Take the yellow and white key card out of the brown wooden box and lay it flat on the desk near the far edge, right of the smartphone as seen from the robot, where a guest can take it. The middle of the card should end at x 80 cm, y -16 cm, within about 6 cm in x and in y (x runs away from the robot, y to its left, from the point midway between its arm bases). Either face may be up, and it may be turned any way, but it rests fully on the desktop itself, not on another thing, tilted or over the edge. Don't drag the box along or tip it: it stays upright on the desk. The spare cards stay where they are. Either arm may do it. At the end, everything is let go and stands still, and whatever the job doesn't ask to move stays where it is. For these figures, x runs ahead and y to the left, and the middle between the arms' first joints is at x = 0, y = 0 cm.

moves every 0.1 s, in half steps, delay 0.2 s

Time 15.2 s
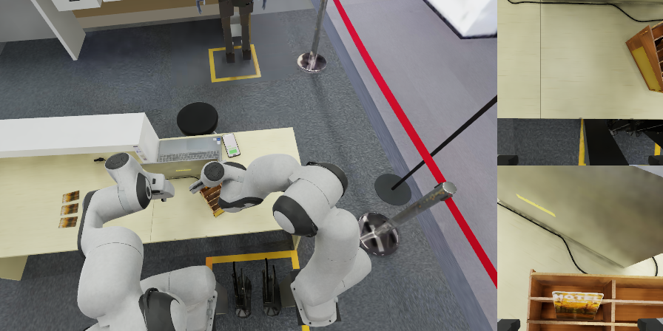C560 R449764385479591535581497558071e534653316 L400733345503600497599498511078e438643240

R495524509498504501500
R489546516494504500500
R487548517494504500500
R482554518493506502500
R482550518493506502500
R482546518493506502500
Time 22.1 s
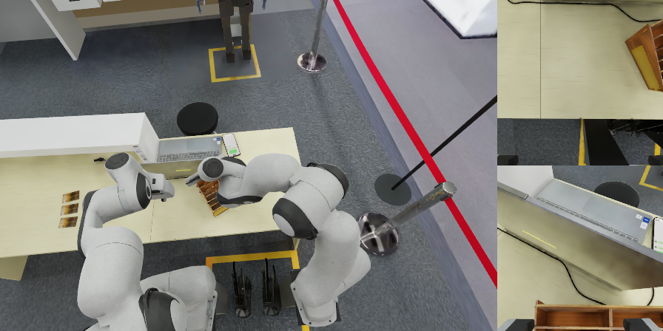C560 R445756390474587541583499556053e535651314 L400733345503600497599498511078e438643240

R574472517483526510500
R583472515480530511500
R573476506483524510500
R577478513481526509500
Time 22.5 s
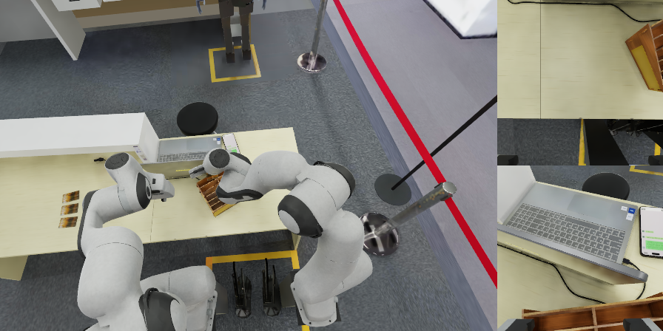C560 R453753396474590536591510541053e539650315 L400733345503600497599498511078e438643240

R582482519478530511500
R569486513483524510500
R573488523483526510500
R575492527480528511500
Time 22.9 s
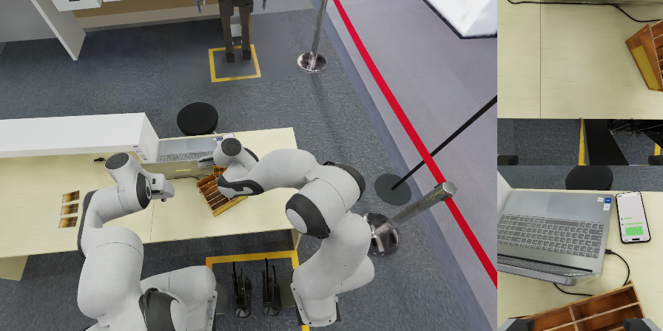C560 R463751401473591531595519526053e544648314 L400733345503600497599498511078e438643240

R562494522483524510500
R564494531480526511500
R564496539478530512500
R551496533482524512500
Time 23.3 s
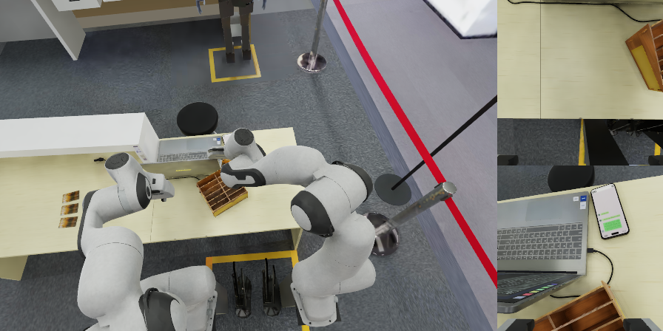C560 R472751407472592526596526509053e547648314 L400733345503600497599498511078e438643240

R553500542482526514500
R553506548479528515500
R541508540482524514500
R544512552479526515500
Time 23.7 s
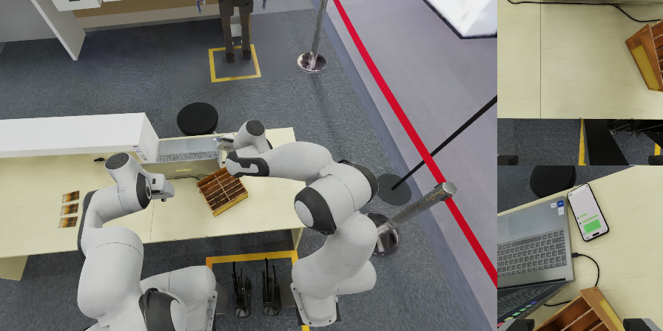C560 R480750412471593522595531494053e549648315 L400733345503600497599498511078e438643240

R546516557477530516500
R536514550481526515500
R542518558479530515500
R543520560477532516500
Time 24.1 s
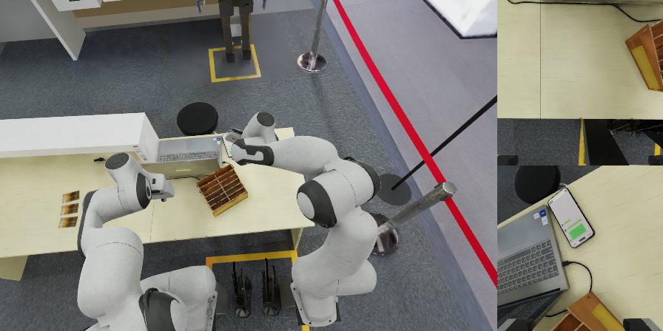C560 R489751420467593517590536475053e552650320 L400733345503600497599498511078e438643240

R533518551479528515500
R538520558479530515500
R540524563477534516500
R533520553481528515500
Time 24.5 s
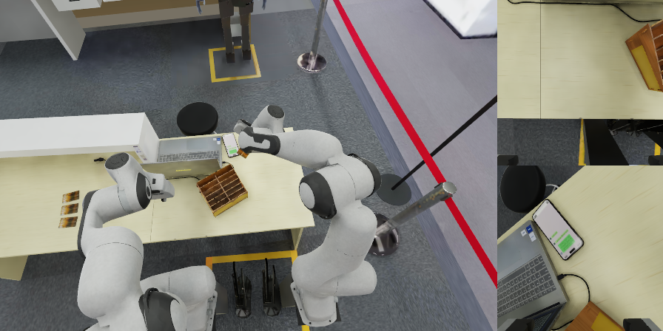C560 R495754427464592513584538461053e555653325 L400733345503600497599498511078e438643240

R535524560479532517500
R538528565476534518500
R529524554481530515500
R533528561479530515500
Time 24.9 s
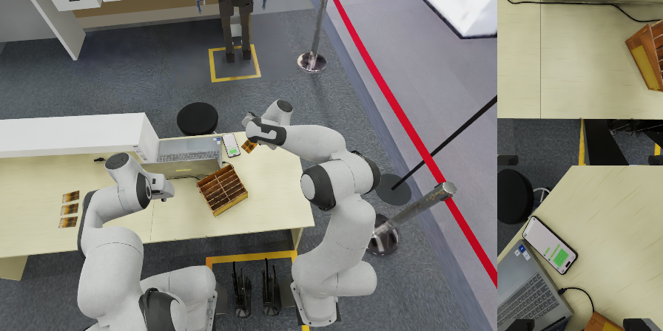C560 R502757436460591509573538443053e557658332 L400733345503600497599498511078e438643240

R534532566477534516500
R526526555481528515500
R530532563481532517500
R531536567478534519500
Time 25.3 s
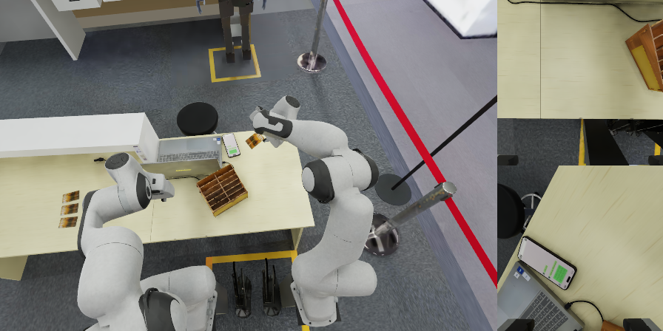C560 R508761444455589507561536429053e560664338 L400733345503600497599498511078e438643240

R524530556481528515500
R526536561481530515500
R527542568479534517500
R521536558481528515500
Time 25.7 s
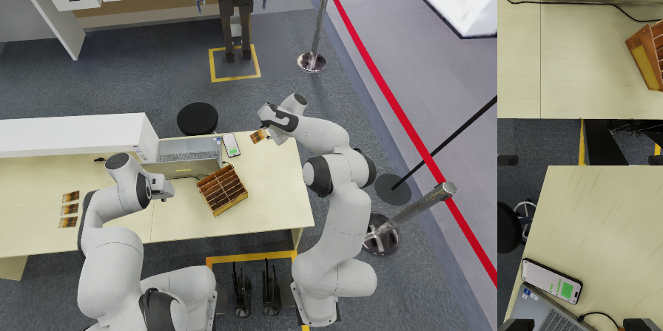C560 R514766452451587506547532418053e562672344 L400733345503600497599498511078e438643240

R522544562481530517500
R525550565478534519500
R517540557481528515500
R519550559481530515500
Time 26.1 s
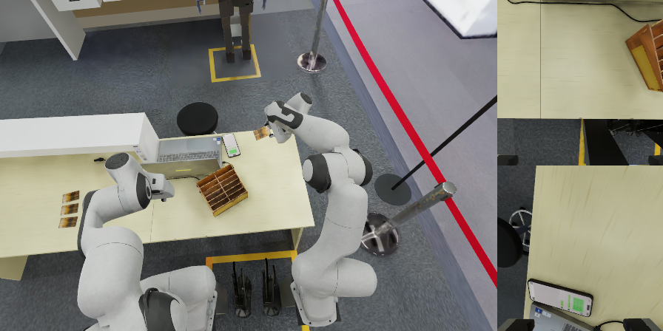C560 R519772460446584505531525408053e564680350 L400733345503600497599498511078e438643240

R518556561479534517500
R511548551483528516500
R509560550481530515500
R507568550481534517500
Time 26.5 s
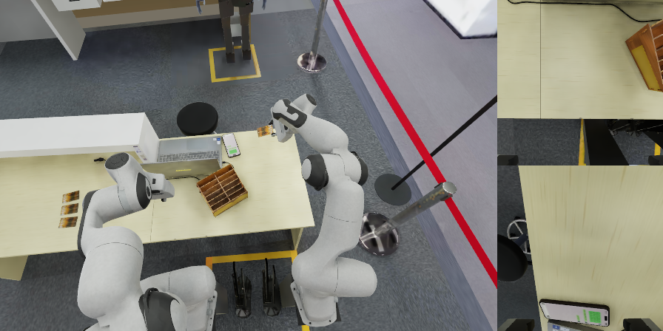C560 R523778466442581505517518403053e565689354 L400733345503600497599498511078e438643240

R503556542484528514500
R498568535483530516500
R494574527481534515500
R492562523484528514500
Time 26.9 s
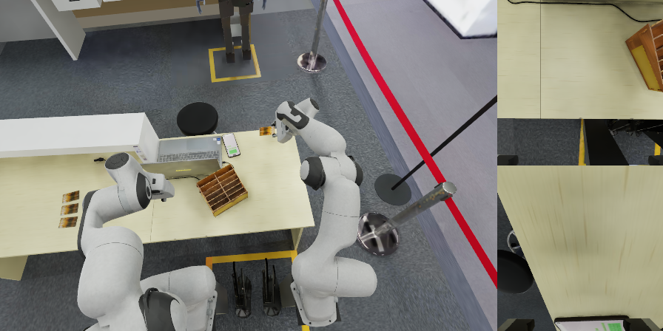C560 R526789471437577507499508400053e566702358 L400733345503600497599498511078e438643240

R489562516491518510500
R488556513496510505500
R486538513499506502500
R485534510
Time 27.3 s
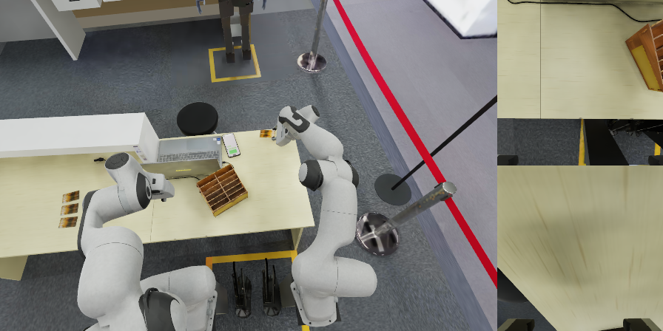C560 R527799472434574508488500401053e566710359 L400733345503600497599498511078e438643240

R485530510
R485522510
R487524511
R489522509503502497500
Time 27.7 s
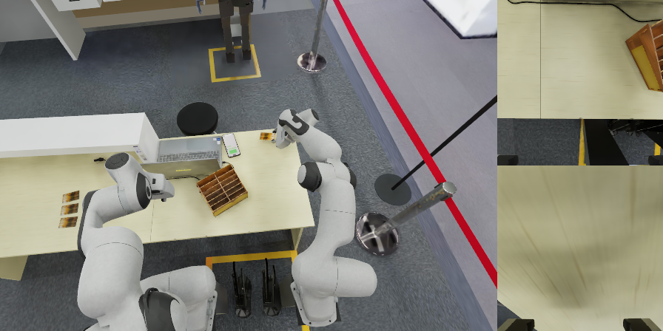C560 R527804471433574507487498401053e566714360 L400733345503600497599498511078e438643240

R491520510504502495500
R493520509504502493500
R497518510505502491500
R500518508503502488500
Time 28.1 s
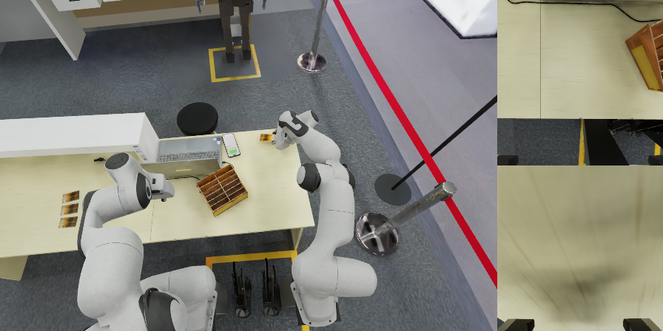C560 R527807471433574507487498401053e566717360 L400733345503600497599498511078e438643240

R500518508503500488500
R498514508503500488500
R493510509505500491500
R491508510504502493500
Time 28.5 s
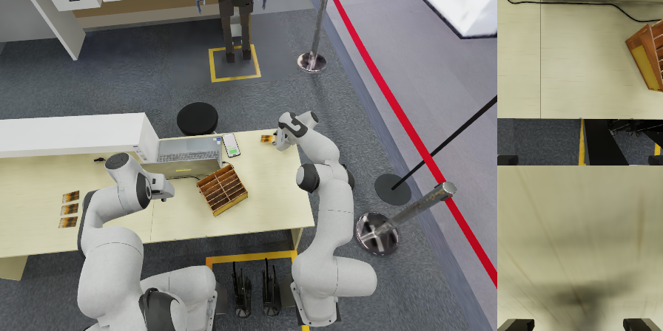C560 R528809471435576507487498401053e565717360 L400733345503600497599498511078e438643240

R491506510504502493500
R492506508504502493500
R492504508504500493500
R492504508
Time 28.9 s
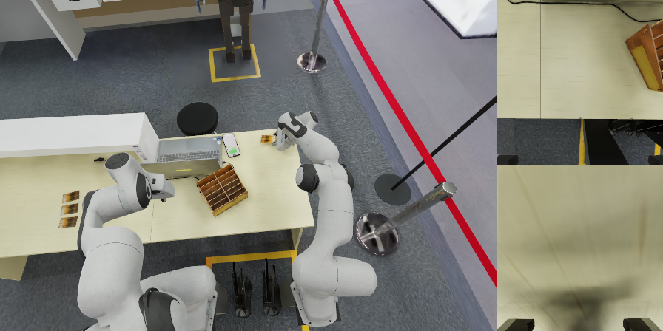C560 R528809471436577508487499401053e564718360 L400733345503600497599498511078e438643240

R494502507
R499502504
hold
R504500499
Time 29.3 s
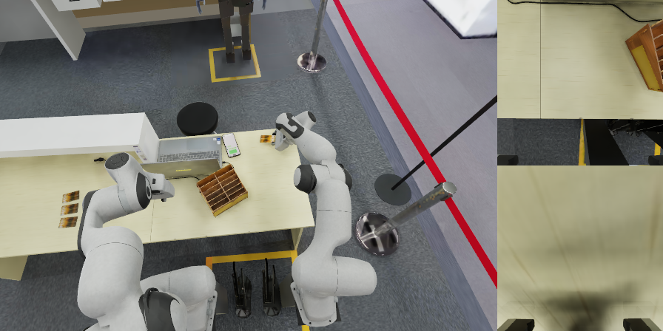C560 R527809472438578509487501401053e563718360 L400733345503600497599498511078e438643240

hold
hold
R500498500499500502519
R500498500499500502519
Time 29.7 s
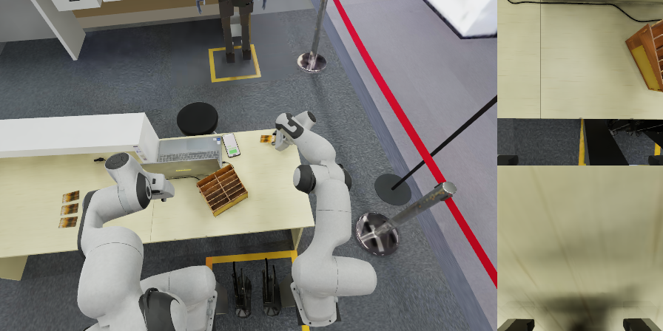C560 R527810472439579509487501401053e563718360 L400733345503600497599498511078e438643240

R500498500499500502512
hold
hold
hold
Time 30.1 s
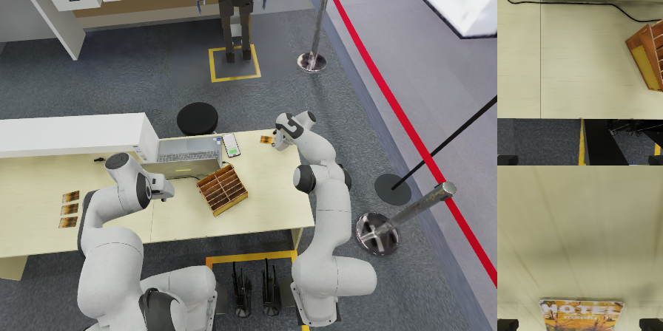C560 R527810472439579509487501401072e563718360 L400733345503600497599498511078e438643240

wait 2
R501480498
R505462497
R516432494
R526404491
R538382484
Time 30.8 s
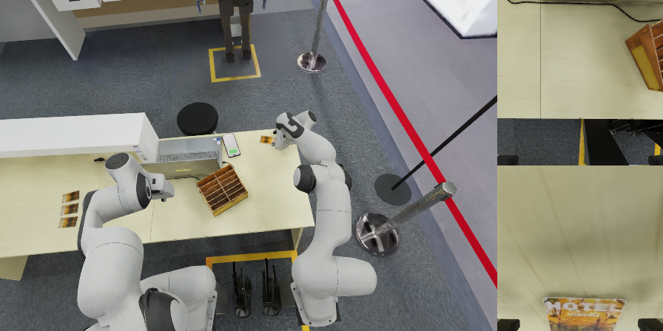C560 R528807474438578510486502401071e564716360 L400733345503600497599498511078e438643240

R547372474
R536406469
R520444466494498498500
R506478464494498498500
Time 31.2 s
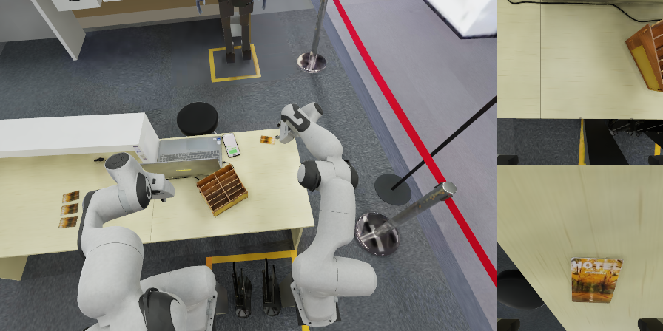C560 R534791475437577511486503401071e566708359 L400733345503600497599498511078e438643240

R497498468494498498500
R495502472
R498498477
R501494482
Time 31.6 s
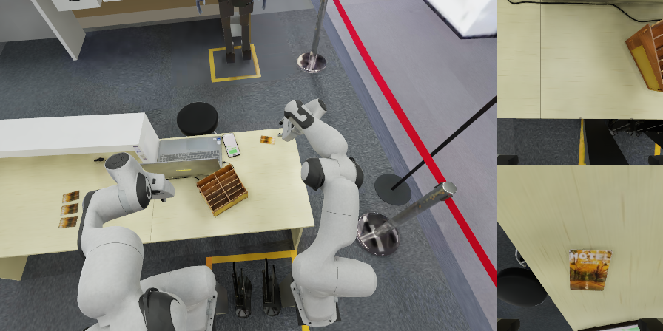C560 R535789473437577510486501401071e567703358 L400733345503600497599498511078e438643240

R502496486
R503502488
R502506492
R501510498
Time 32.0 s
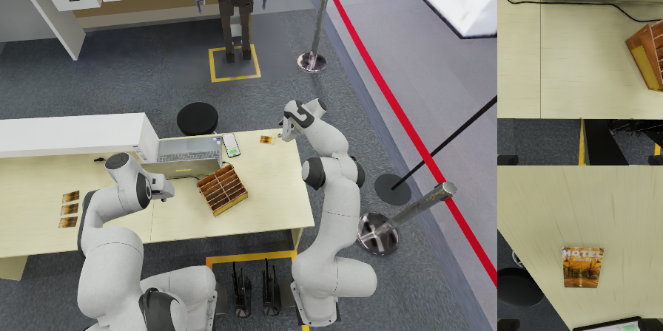C560 R535787471438578508487500401071e568700357 L400733345503600497599498511078e438643240

R499508502
R501504504
R500502506
R498502506
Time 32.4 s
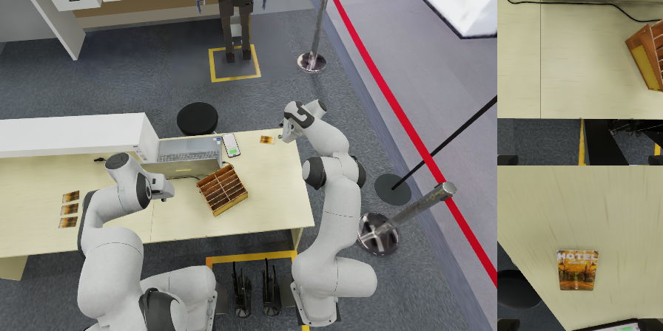C560 R535788471438578508486500401071e568699357 L400733345503600497599498511078e438643240

R498502506
R498500506
R498502506
R499502504
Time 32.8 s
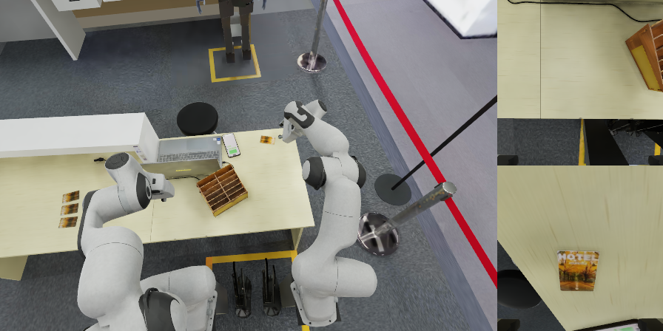C560 R535788471438578509487501401071e568699357 L400733345503600497599498511078e438643240

R498502506
R499502504
R499502504
R499502504
R497504503
R498504501
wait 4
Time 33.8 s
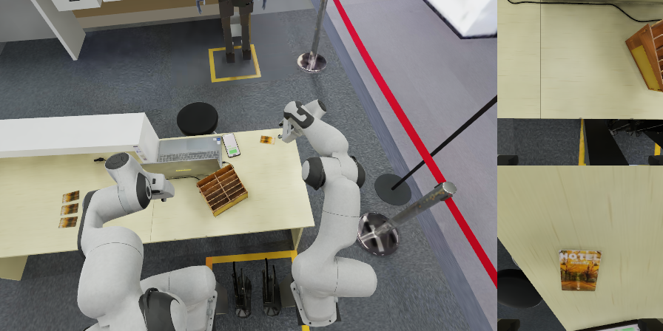C560 R535788471438578509487501401071e568700357 L400733345503600497599498511078e438643240

hold
hold
hold
hold
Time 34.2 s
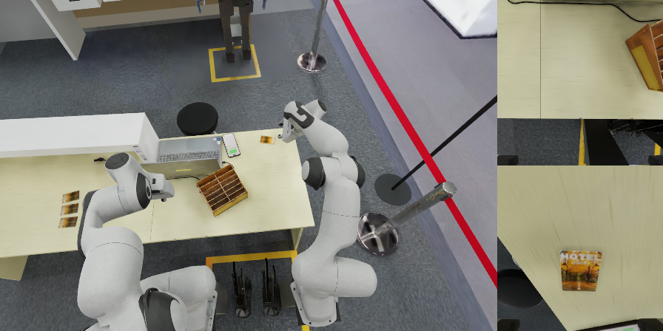C560 R535788471438578509487501401071e568700357 L400733345503600497599498511078e438643240

hold
hold
hold
hold
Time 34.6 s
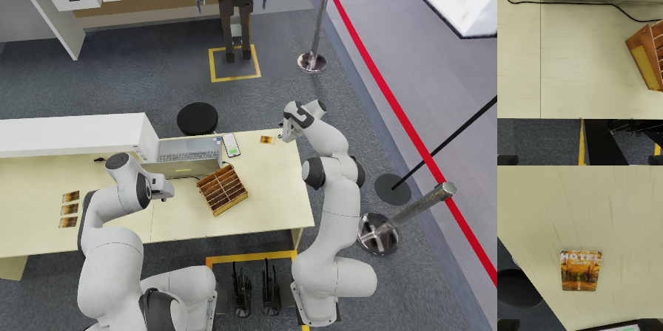C560 R535788471438578509487501401071e568700357 L400733345503600497599498511078e438643240

hold
hold
hold
hold
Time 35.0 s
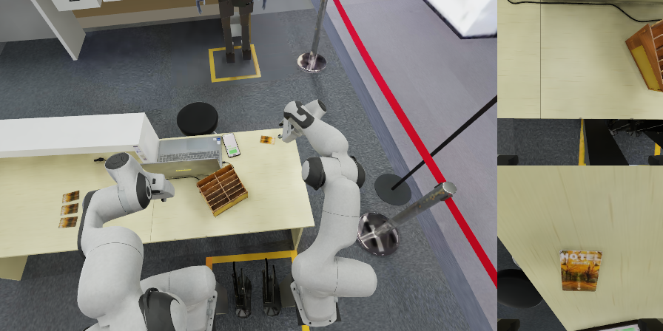C560 R535788471438578509487501401071e568700357 L400733345503600497599498511078e438643240

done
